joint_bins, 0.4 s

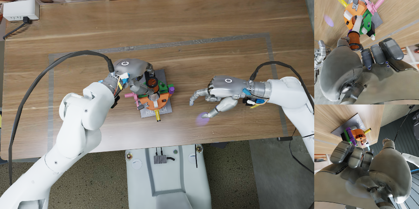R joints -37 -55 -28 -82 20 50 50, 423 -123 209, -39 62 -68, -80 -59 -7, 45, tips -59 -133 237, -57 -188 236, -27 -142 136, -6 -143 132, 16 -145 128. L joints 20 45 39 -124 24 37 -56, 521 30 233, -23 -33 -92, 97 -4 -23, 34, tips -50 147 227, -49 192 228, -21 153 128, -1 156 123, 20 157 118. Camera 347 29 888, 16 -2 -99, -11 -99 0

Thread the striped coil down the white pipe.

128 128 128 128 128 128 128 127 128 128 128 128 127 128 128 128 128 128 128 128 128 128 128 133 131 130 120 136 128 135 57 128 128 128 128 128 128 128 128 128 128 128 128 128 128 128
